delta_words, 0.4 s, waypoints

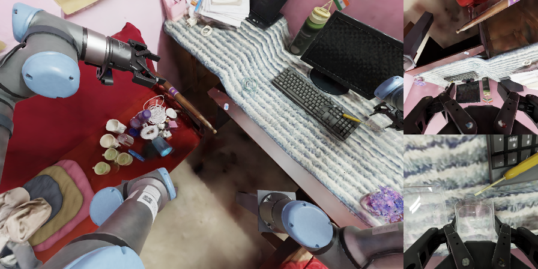R 813 735 288, 8 100 5, -52 0 86, 71. L -146 442 363, 68 70 19, -27 0 96, 88. Camera 1074, -3 95 30, 100 3 0

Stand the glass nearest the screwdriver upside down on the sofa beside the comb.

R left 1 up 15 near 1 tipaway 0 close 40 L right 0 tipaway 0 close 1
